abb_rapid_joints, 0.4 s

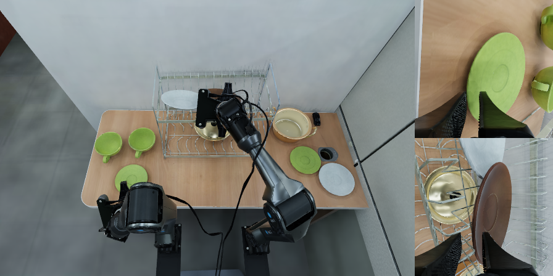R joints 27 83 -83 -20 60 -50, 357 -23 281, 64 4 -77, 77 -10 63, 23. L joints 93 83 -11 -71 46 55, 143 306 26, 69 12 -71, 69 16 70, 16. Camera -141 29 936, 51 -1 -86, 1 -100 1
T_ROB_R: MoveAbsJ [27.2,82.7,-82.7,-19.8,60.3,-49.7], vmax, fine, tool0;
T_ROB_R: g_MoveTo 23.5;
T_ROB_L: MoveAbsJ [92.8,82.7,-11.2,-71.4,46.5,55.0], vmax, fine, tool0;
T_ROB_L: g_MoveTo 15.6;

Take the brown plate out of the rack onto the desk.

T_ROB_R: MoveAbsJ [27.1,82.9,-82.3,-19.9,59.3,-49.6], vmax, fine, tool0;
T_ROB_R: g_MoveTo 24.3;
T_ROB_L: g_MoveTo 15.0;
